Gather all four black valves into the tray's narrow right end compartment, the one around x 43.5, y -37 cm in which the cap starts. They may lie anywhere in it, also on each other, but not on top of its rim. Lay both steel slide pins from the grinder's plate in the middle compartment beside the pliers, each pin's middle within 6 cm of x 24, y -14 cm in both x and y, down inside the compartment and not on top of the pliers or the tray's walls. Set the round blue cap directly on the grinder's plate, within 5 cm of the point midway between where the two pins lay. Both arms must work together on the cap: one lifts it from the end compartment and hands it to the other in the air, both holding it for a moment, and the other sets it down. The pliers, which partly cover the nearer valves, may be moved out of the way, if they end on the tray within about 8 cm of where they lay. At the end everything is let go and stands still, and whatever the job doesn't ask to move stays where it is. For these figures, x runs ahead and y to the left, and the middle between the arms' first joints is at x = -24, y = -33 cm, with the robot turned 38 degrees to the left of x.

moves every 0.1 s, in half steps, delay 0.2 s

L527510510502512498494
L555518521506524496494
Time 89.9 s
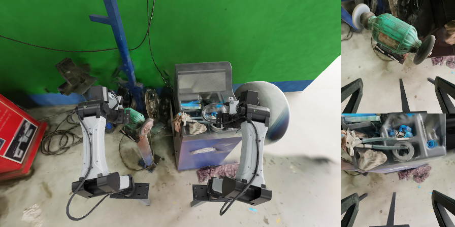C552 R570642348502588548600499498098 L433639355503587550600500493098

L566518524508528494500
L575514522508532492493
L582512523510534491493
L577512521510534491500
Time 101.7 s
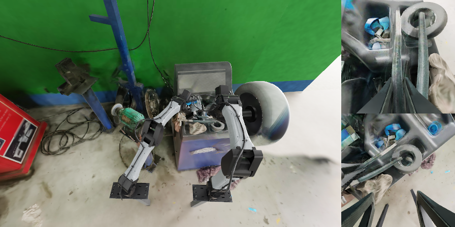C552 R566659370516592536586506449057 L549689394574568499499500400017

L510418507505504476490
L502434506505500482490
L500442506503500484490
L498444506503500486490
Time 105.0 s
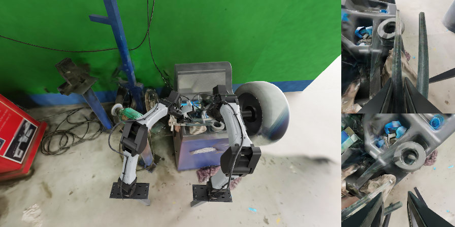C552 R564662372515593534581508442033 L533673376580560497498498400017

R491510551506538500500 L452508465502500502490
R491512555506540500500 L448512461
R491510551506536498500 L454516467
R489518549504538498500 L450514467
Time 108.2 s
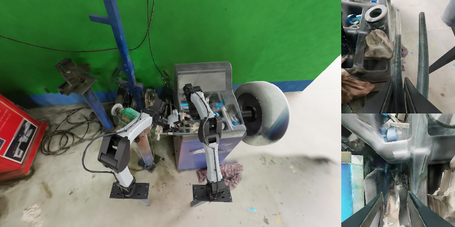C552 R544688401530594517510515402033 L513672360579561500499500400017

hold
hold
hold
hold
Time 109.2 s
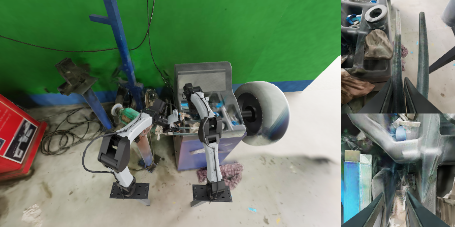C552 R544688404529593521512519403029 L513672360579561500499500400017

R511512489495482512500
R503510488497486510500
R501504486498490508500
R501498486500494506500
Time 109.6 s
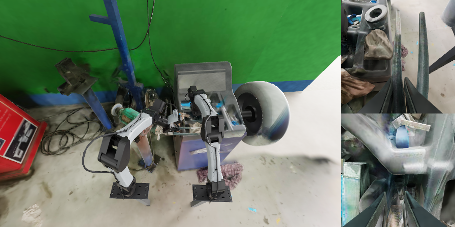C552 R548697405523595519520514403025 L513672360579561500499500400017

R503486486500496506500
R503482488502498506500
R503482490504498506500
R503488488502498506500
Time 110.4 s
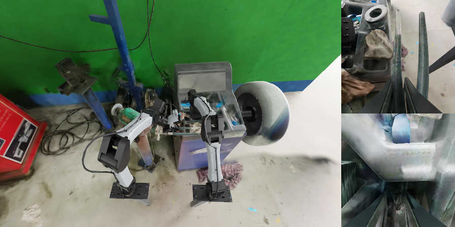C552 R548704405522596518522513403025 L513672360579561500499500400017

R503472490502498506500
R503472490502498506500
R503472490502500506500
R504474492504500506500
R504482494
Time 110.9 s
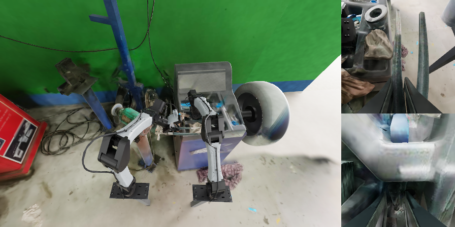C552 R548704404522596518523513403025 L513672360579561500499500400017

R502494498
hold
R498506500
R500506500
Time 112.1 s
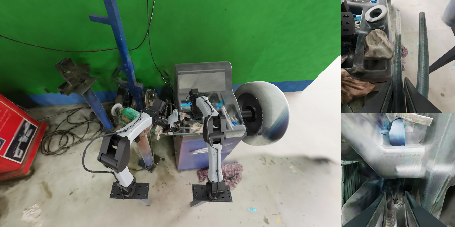C552 R549701404519596520522515404025 L513672360579561500499500400017

R502514504
R502524506
R504524502
R504530502
R504532504
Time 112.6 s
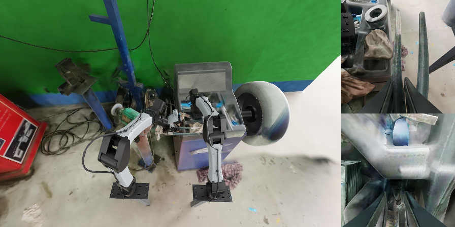C552 R549701405519596521522517404025 L513672360579561500499500400017

R504532504
R506538502494500498500
R508542500492500498500
R508538498492500498500
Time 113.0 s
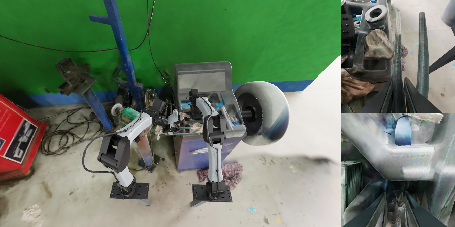C552 R548702405519596522522518404025 L513672360579561500499500400017

R506538498494500498500
R506538500494500498500
R506534500
R504532500
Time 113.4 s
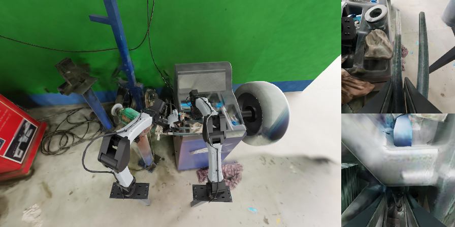C552 R549704406519596521522517404025 L513672360579561500499500400017

R504532500
R504532500
R504532500
R504532500
R504526500
R504514502
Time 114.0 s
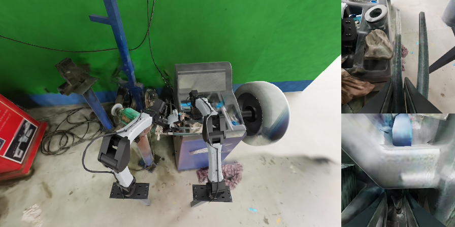C552 R549706405519596520523516404025 L513672360579561500499500400017

R502508502
R502508502
R502508502
R502508502
R502508502
R502508502
R502508502
R502508502
R502508502
R502508502
R502508504500500500495
R500508506500500500495
R500510504498500500492
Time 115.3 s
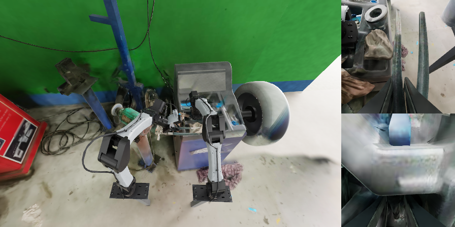C552 R549707405519596519523515404025 L513672360579561500499500400017

R500512504498500500494
R500512502498500500489
R502514502496500500489
R502514502496500500490
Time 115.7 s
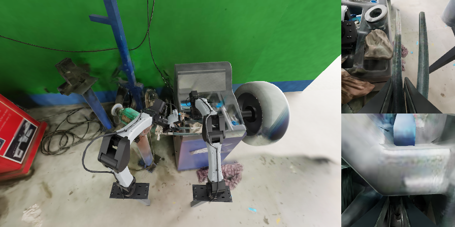C552 R549707406519596521523516404016 L513672360579561500499500400017

R500514502496500500494
R504504500496500500494
R506494498498500500494
R508482496
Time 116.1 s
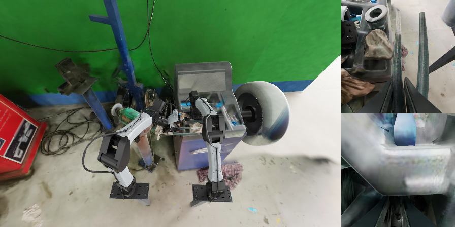C552 R549707406519596521523516404016 L513672360579561500499500400017

R510468493
R510444493
R506416502
R497388512508500502490
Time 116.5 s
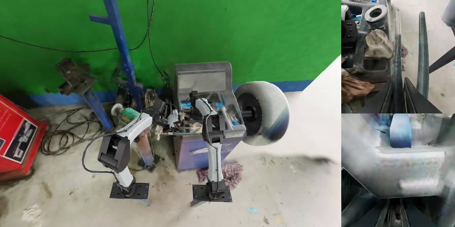C552 R550707404520596518523513403016 L513672360579561500499500400017

R493376512508498502490
R493408512510498501490
R493450510508498502490
R494478500
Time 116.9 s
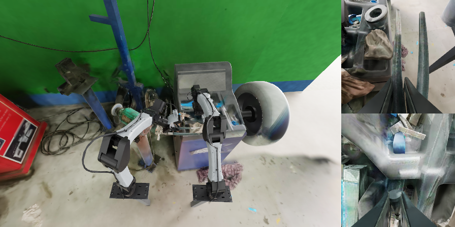C552 R551695404520597516522512403016 L513672360579561500499500400017

R494480500
R494476500
R494476500
R494478502
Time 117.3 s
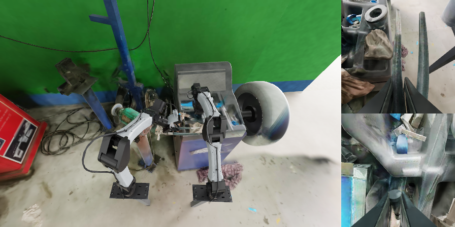C552 R551691405520596518522513403016 L513672360579561500499500400017

R496484500
R498488500
R498492498
R498492498
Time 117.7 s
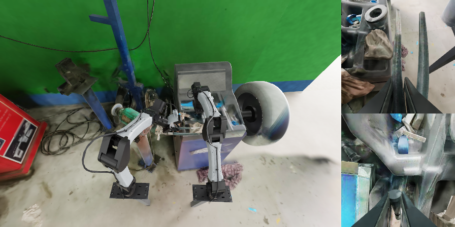C552 R551689405520596519522514404016 L513672360579561500499500400017

R500492498
R500492500
R500492500
R500492500
R500492502
R500492502
R500492502
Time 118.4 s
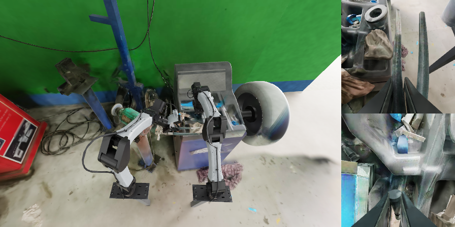C552 R551689405519596518522514404016 L513672360579561500499500400017

R500494500
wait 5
R520486503500486494490
R538474506497474488490
R555468511497462482490
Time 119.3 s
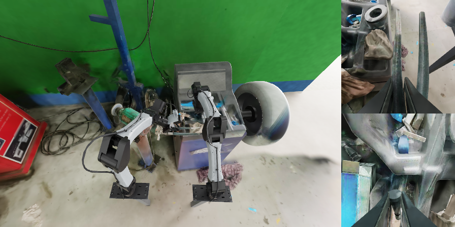C552 R551689405519596519523514404015 L513672360579561500499500400017

R569466518499456478490
R575474516496452474490
R577474515496450472490
R579472519496450472490
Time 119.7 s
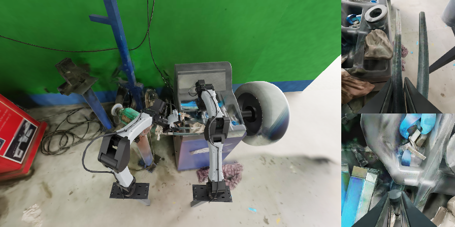C552 R557685406521596521540511409015 L513672360579561500499500400017

R581472519498450472490
R585478521498450472490
R587488517494448472490
R589500511490448473490
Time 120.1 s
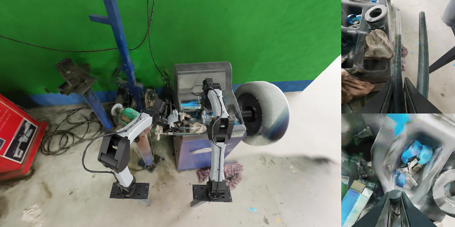C552 R568681409525593526561506421015 L513672360579561500499500400017

R589510511488448473490
R589518507486448473490
R585522507486448473490
R583526507486450475490
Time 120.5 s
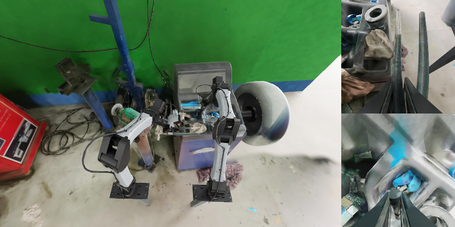C552 R582679413529590534578498438015 L513672360579561500499500400017

R579528507487450477490
R573536508487450481490
R569546508485450483490
R560564506485456485490
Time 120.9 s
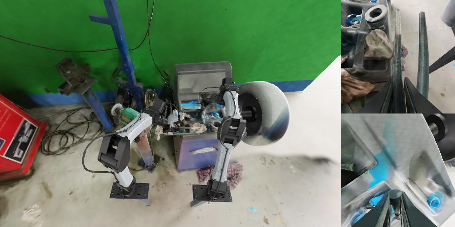C552 R597679415533586539589486457015 L513672360579561500499500400017

R553584507485460487490
R536598502482468493490
R524596499482474497490
R514594501486482499490
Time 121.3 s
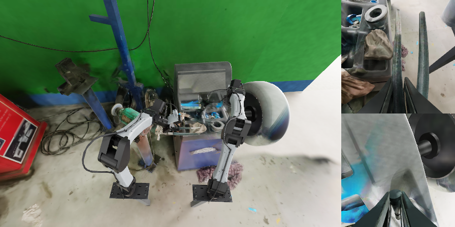C552 R608682417534583544594475475015 L513672360579561500499500400017

R506604498484488503490
R500594494484492505490
R498580494486496507490
R500574494488498507514
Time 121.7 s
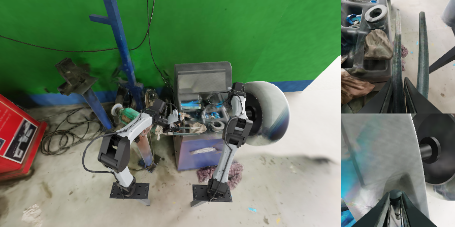C552 R611686418533582546594471483015 L513672360579561500499500400017

R500572494488498507506
R500570494488498507500
R500568494488500507500
R500562494488500507500
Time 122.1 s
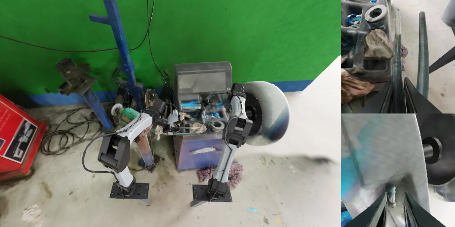C552 R611687418533582546595471485023 L513672360579561500499500400017

R500546494492500504500
R500522498
R498476498
R496446498
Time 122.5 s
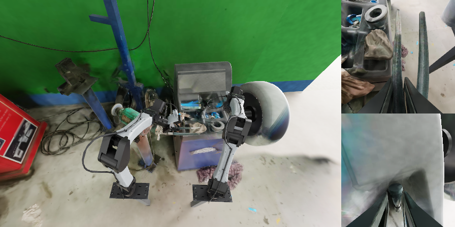C552 R611696417530586542595473486021 L513672360579561500499500400017

R496422498
R496400508508500498500
R481412509512514501500
R462436508514528505500
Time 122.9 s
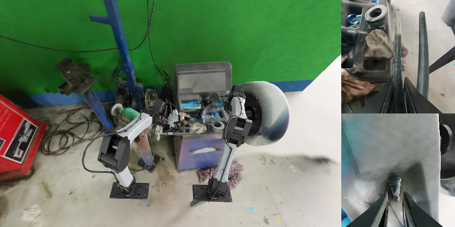C552 R610692414529588538596474487021 L513672360579561500499500400017

R448458499513542511495
R436452500515548511495
R434442498519552511495
R442432497521556509500
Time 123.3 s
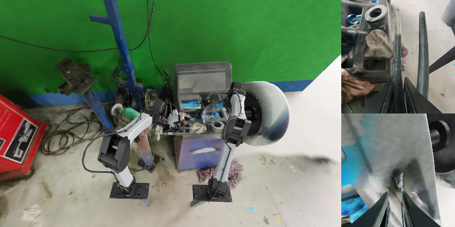C552 R605687413528589536595479477018 L513672360579561500499500400017

R444428493522558507495
R442420495524558507500
R438420496524558507500
R436418496526558504500
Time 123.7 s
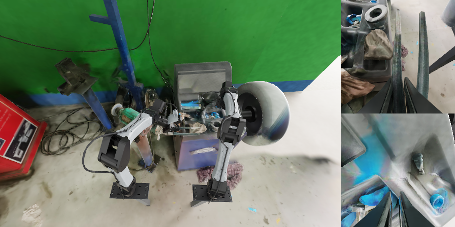C552 R595688412529591529588486455012 L513672360579561500499500400017

R434424498528560504500
R431436492526560506500
R428438494526560506500
R425440492526560506500
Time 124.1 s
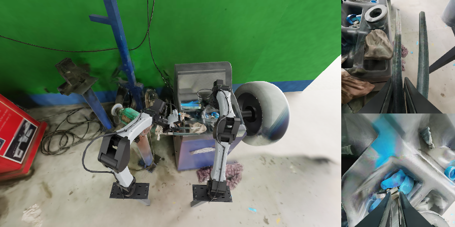C552 R585686410530592524577492437012 L513672360579561500499500400017

R424446495526560506500
R423462493524558507500
R423474493522558507495
R423484491520558507495
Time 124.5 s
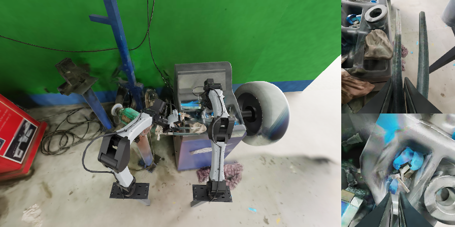C552 R570683407530593521556501417012 L513672360579561500499500400017

R427492492518554507494
R436500496516548505500
R450502497514542503500
R460500496514534501500
